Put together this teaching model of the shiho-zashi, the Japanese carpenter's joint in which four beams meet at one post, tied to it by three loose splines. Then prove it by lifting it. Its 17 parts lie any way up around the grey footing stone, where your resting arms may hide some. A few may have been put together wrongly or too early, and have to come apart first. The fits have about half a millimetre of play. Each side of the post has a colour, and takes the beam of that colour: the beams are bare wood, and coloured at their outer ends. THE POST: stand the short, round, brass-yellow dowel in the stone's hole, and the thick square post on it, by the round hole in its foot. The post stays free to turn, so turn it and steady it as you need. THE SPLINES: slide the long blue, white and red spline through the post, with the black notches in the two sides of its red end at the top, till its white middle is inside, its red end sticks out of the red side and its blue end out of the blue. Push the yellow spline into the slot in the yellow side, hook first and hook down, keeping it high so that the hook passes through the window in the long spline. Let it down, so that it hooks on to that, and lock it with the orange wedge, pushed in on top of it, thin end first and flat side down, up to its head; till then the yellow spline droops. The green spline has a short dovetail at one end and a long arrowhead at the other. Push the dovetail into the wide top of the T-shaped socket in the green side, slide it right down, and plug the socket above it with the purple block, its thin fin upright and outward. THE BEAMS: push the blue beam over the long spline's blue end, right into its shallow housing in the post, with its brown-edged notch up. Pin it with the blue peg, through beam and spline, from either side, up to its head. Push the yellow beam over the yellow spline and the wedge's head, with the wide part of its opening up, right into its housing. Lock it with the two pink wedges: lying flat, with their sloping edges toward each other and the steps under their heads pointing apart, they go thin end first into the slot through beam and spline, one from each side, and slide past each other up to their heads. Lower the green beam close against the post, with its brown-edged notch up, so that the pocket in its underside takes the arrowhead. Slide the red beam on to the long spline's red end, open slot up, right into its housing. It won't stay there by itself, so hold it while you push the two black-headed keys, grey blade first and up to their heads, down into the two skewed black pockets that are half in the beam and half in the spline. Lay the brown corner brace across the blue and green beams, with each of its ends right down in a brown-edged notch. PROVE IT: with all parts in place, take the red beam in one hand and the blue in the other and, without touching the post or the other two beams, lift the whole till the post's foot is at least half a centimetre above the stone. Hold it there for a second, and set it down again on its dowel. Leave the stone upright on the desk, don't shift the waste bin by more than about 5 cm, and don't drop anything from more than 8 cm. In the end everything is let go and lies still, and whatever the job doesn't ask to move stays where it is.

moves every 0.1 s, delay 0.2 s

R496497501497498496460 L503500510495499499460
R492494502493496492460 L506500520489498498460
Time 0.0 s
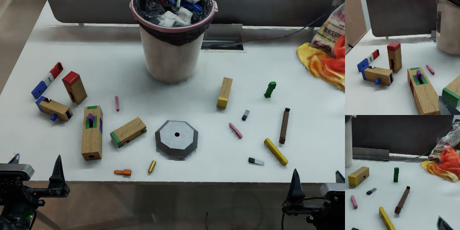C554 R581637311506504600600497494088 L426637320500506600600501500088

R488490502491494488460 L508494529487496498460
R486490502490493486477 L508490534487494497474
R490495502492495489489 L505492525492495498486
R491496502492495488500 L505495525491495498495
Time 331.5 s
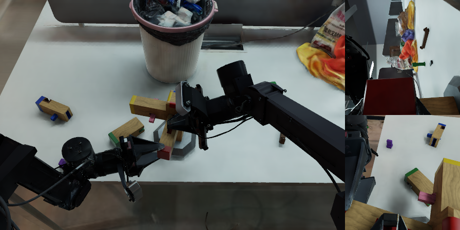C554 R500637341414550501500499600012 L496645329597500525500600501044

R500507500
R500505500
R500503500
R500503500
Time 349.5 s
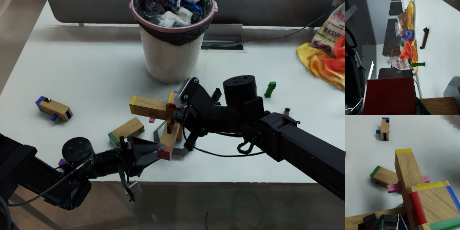C554 R503633345425550542548498588012 L496645328597500525500600501044

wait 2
R500500500499502501490
R499499500498505502490
R499498500497507503490
R499495500497508504490
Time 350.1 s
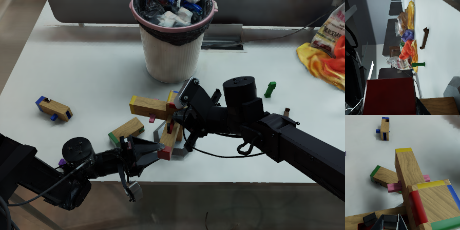C554 R503633345425550543549499587012 L496645328597500525500600501044

R499496500498505503490
R499497499499502502490
R499499499
R499500499
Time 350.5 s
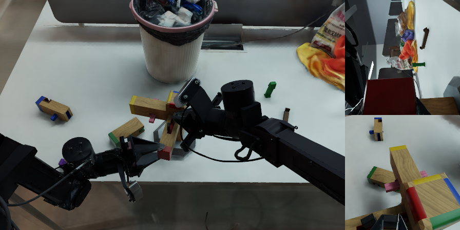C554 R503634346427550547555502583012 L496645328597500525500600501044

R499501499
R499502499
R499502499
hold
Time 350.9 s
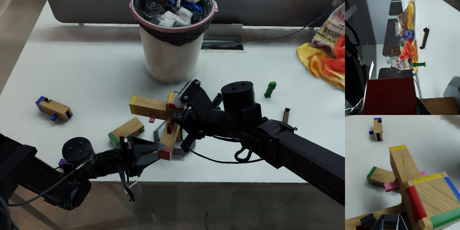C554 R503634346427550547555502583012 L496645328597500525500600501044

hold
hold
hold
hold
hold
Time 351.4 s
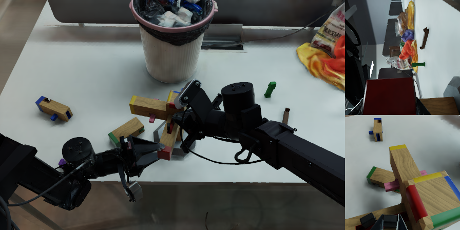C554 R503635346427549547555502583012 L496645328597500525500600501044

R499503499501497500490
R499505499502494499490
R499507499503493498490
R500506499503493498490
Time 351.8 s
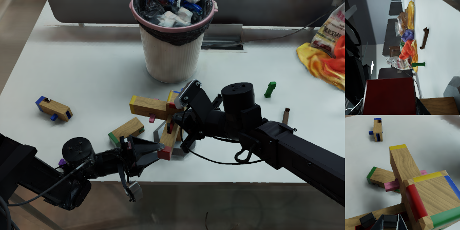C554 R503635346426549546555503584012 L496645328597500525500600501044

R500504499502495499490
R500503500501497500490
R500503500
R500503500
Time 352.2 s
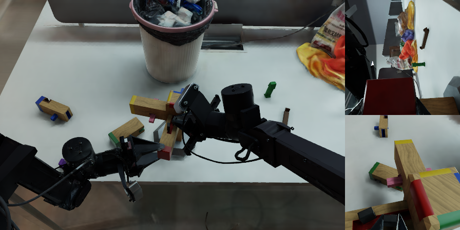C554 R503638345425550543549500587012 L496645328597500525500600501044

R500503500
R500502500
R500502500
R500502500
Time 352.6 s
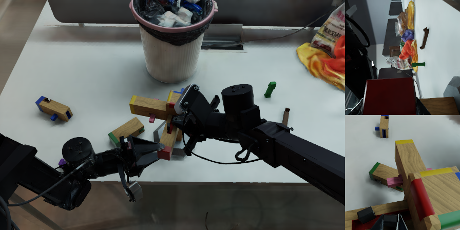C554 R503638345424549542549500587012 L496645328597500525500600501044

R500502500
R500502500
R500502500
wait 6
R500500500
R500499500501500500490 L499500499
R500499500501500500514 L499500499500500499528
R500499500501500500511 L499500499500500499528
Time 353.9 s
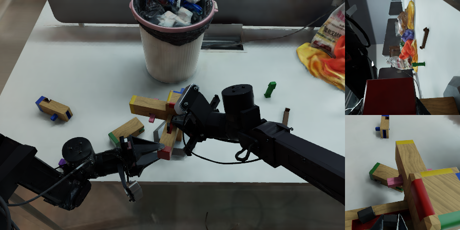C554 R503638345424549542548499588012 L496645329597500525500600501044

R501498502500501500508 L500498498502501499520
R502497503 L501495497503502499500
R502497503 L501497497502502500500
R502497503 L501498497
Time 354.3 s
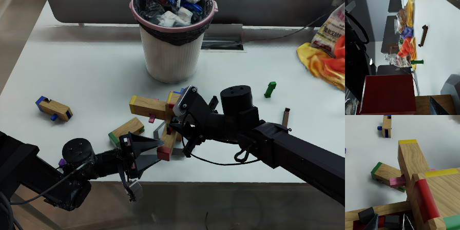C554 R502639345423549541547499588022 L496646329596500527500600499070

R502497502 L501498498
R501497501
R500497500
R508488495 L487501498499500500500
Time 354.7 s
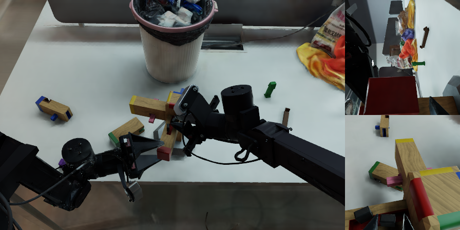C554 R503639346424549542548499588022 L496646329597500526500600500070

R517478491499500501500 L473501496498499500500
R522483491492503503500 L475502504491496499500
R522496493485505505500 L486502512485494497500
R520505495481507506500 L491506517480491497500
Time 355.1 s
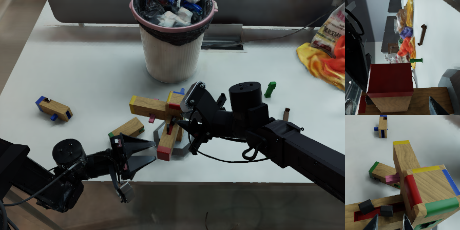C554 R507634344425550543550500587022 L490646329596501527500600498070

R520505497481508506500 L491507519478489497500
R519505497481509506507 L491506519478489497482
R520505498481510505507 L490507517478489496482
R519504499482510505500 L489507516479489496489
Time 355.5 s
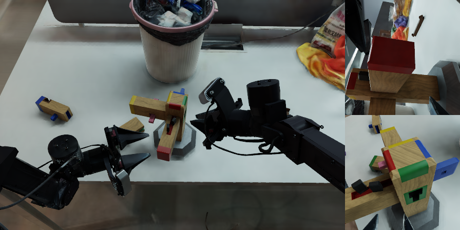C554 R516636344426554541559521578024 L486647334593505536504597477067

R519504500482510506500 L489507515479489496500
R519504500482510506500 L488507514479488496500
R519504500482510506500 L488508513479488495500
R519504499482510506500 L487508512480487495500
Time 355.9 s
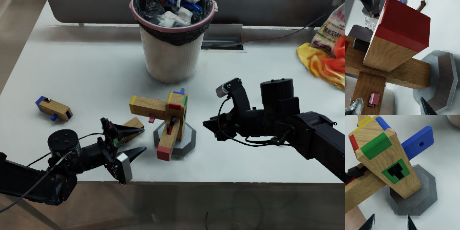C554 R525638344429559540568540562028 L483649339588513546511588454053

R519505498481510506500 L487507512481487495500
R518504497481510506500 L486507511481487495500
R518504497481510506500 L486507511481487495500
R518503497482510507500 L485508510481487494500
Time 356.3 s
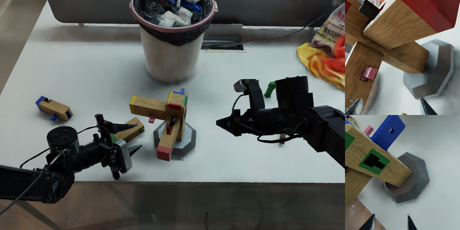C554 R533639345431562537573555541028 L479652343581521555523574437053

R518503497482510507500 L485508510481486494500
R517503496481510507500 L484508510481486494500
R517502496481510507500 L484507510482485494500
R517502495481510507500 L484508509483485494500
